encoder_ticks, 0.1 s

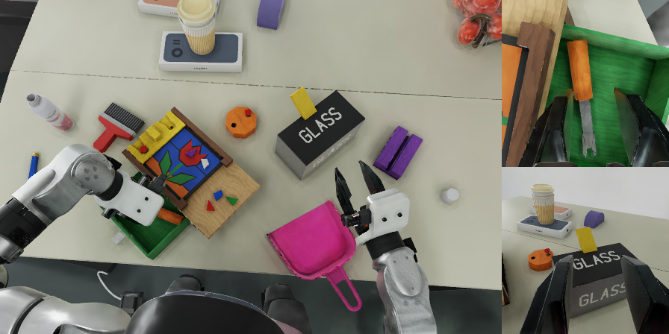R joints 8 -31 -18 -47 41 37 13, 288 -140 181, 89 46 -5, 46 -89 4, 33. L joints -25 82 -29 -15 -15 -2 -75, 197 174 62, -11 -42 -90, -94 35 -5, 30. Camera 70 -22 728, 34 6 -94, 16 -99 0
2141,1695,1846,1513,2513,2465,2198,33,1762,2982,1723,1878,1877,2023,1194,30

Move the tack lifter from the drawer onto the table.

2141,1695,1846,1513,2513,2465,2198,34,1817,2969,1739,1913,1861,1994,1271,30
